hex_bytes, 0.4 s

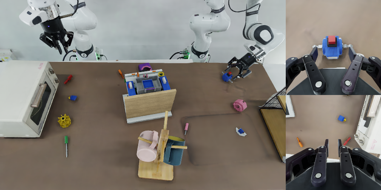R -341 538 621, 0 100 0, -99 0 -14, 22. L 576 845 772, -66 68 -31, -44 -2 90, 72. Camera 884, 2 81 58, 100 -2 0

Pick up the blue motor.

800800800800800800C098028027FD80080080030C
